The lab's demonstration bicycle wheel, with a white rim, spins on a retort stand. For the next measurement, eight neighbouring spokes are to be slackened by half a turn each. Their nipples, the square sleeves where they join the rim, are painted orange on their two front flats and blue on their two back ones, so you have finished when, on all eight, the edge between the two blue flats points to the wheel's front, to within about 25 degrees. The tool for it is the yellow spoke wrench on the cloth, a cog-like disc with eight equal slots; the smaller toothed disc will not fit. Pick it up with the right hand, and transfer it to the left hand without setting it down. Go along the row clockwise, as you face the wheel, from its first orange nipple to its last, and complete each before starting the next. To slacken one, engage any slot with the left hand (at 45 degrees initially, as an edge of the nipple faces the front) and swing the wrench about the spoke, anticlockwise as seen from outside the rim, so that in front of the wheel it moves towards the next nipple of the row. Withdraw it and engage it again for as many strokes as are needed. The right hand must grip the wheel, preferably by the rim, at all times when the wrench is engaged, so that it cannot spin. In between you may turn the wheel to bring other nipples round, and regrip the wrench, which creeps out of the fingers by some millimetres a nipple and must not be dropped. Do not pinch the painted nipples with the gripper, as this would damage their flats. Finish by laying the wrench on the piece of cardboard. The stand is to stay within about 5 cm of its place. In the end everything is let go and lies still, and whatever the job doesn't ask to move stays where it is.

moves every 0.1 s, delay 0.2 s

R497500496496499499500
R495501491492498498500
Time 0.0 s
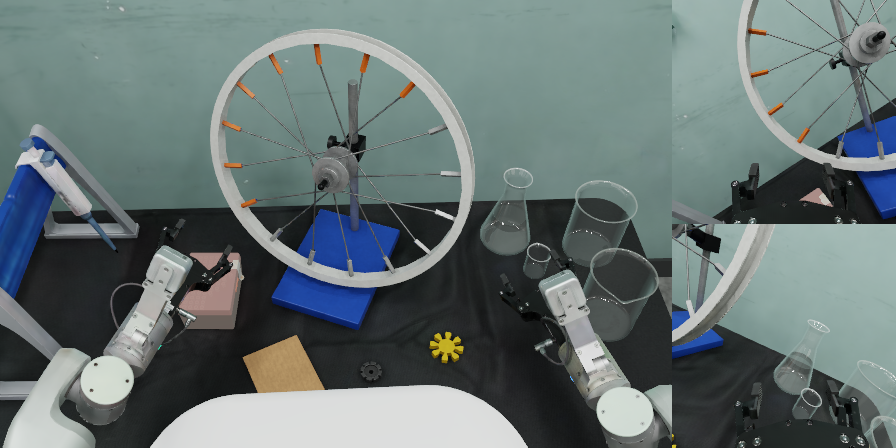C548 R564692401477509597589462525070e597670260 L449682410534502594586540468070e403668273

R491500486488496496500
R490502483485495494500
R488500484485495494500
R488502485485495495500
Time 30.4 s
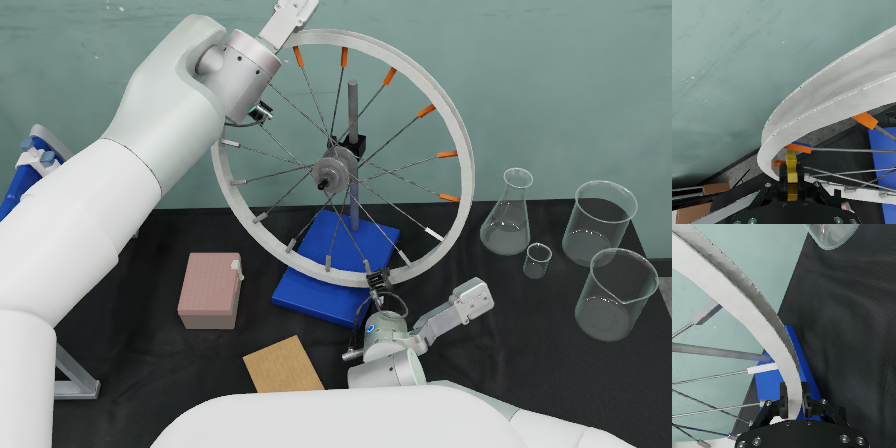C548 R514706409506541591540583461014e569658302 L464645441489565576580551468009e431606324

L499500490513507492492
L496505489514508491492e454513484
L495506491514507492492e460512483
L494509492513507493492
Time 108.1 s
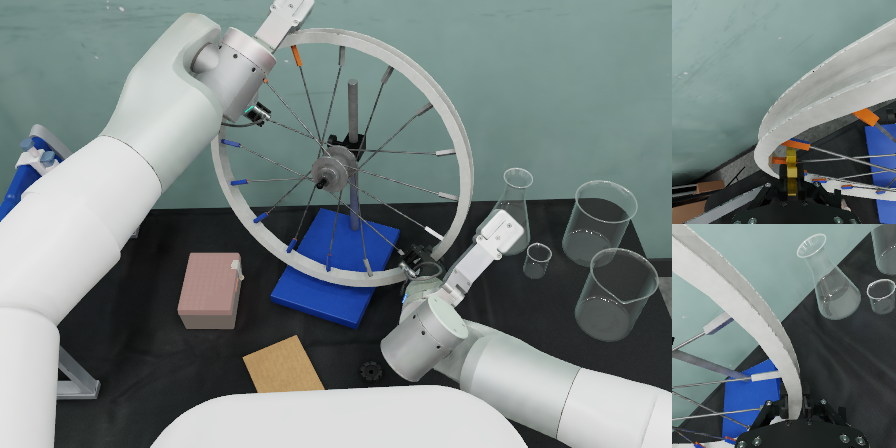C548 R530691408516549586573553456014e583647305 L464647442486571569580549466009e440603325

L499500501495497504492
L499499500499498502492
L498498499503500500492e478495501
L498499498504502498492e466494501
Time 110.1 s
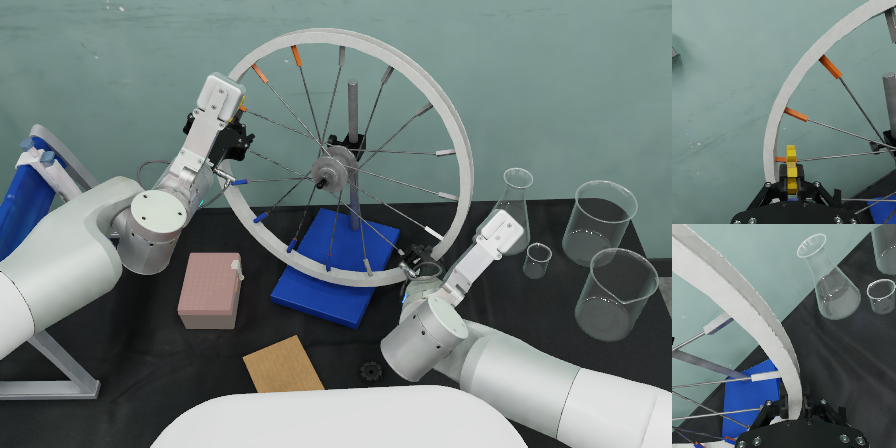C548 R530691408516549586573553456014e583647305 L461646436527507596588540473009e401620310

L495514499514506493492
L497515500513506493492
L497514501513506493492
L498509501508503496492
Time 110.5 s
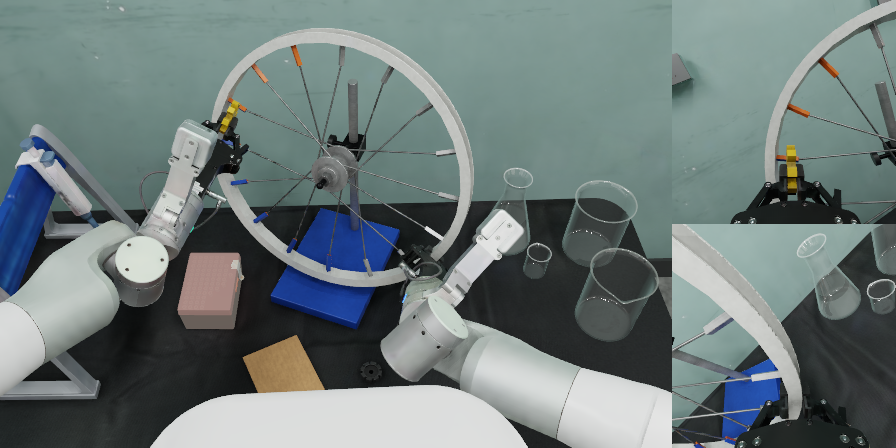C548 R530691408516549586573553456014e583647305 L460649435535483592589536473009e404629310

L499509502508503496492
L500504502512506493492
L499509502507503495492
L499508504505501497492
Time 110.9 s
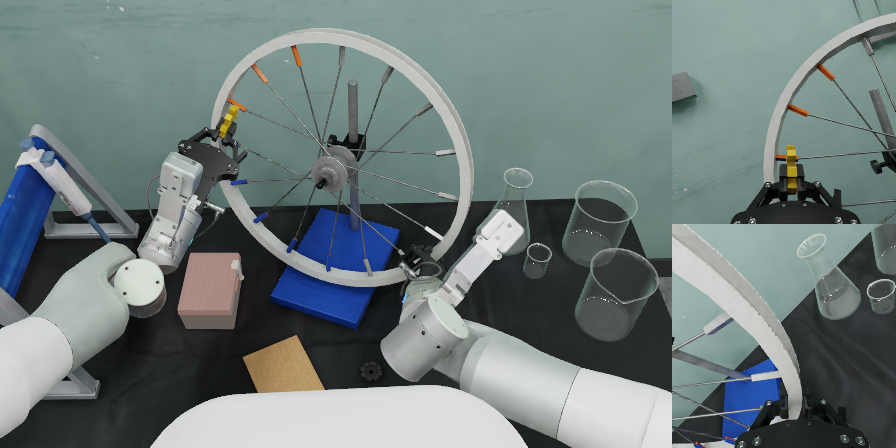C548 R530691408516549586573553456014e583647305 L459651436540465585590533472009e414638313

L501502504508503496492
L500504503505502497492
L499505501
hold
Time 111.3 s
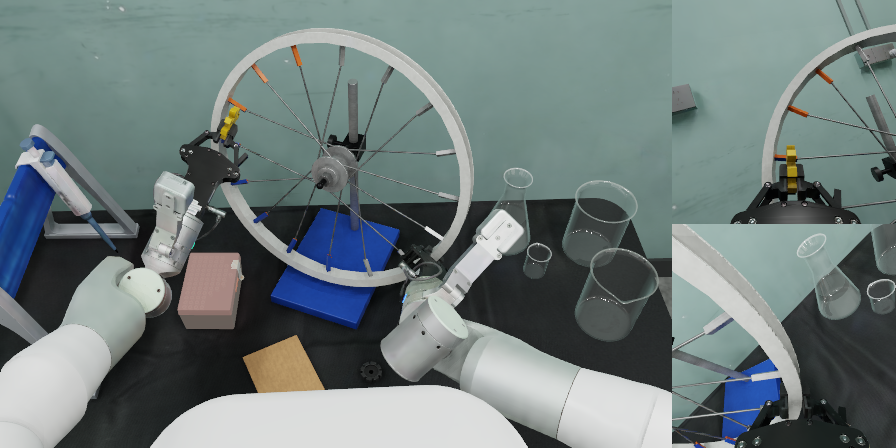C548 R530691408516549586573553456014e583647305 L460653437541457581590532471009e423644315

hold
hold
L501499501
L503498503
L504498506
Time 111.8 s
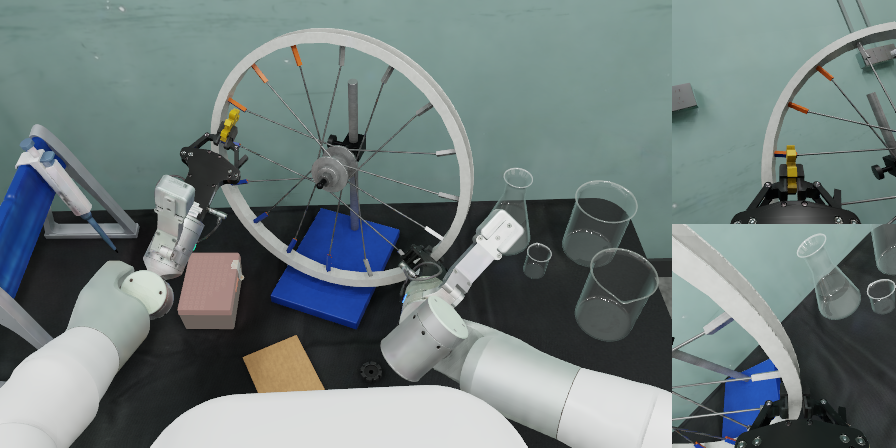C548 R530691408516549586573553456014e583647305 L459653438540457581591532472009e426645316

L504497507
L503496506499499501492
L503496505498499502492
L503498503495498504492
